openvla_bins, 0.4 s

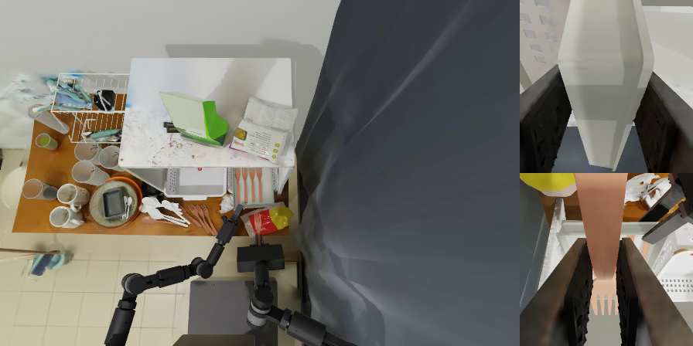R -3 249 1121, -4 -35 93, -100 7 -2, 10. L -87 154 1301, 46 -86 21, 0 -23 -97, 29. Camera 1458, 0 -25 -97

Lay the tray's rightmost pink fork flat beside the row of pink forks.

128 128 128 128 128 128 0 127 121 130 128 129 127 183
